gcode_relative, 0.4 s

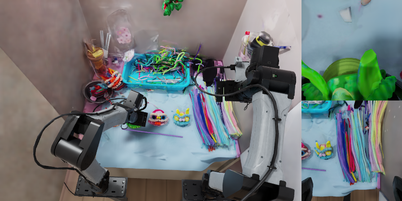R 276 -262 314, 46 2 -89, 1 -100 -1, 97. L 315 106 28, 38 -6 -92, -17 -99 -1, 85. Camera -106 1 860, 54 3 -84, 4 -100 -1

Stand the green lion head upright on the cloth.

T1 G91 G1 X0.0 Y0.0 Z0.0 A0.0 B0.0 C0.0 S98.2
T2 G91 G1 X-0.3 Y-0.2 Z-9.7 A0.1 B-0.1 C-0.1 S81.0
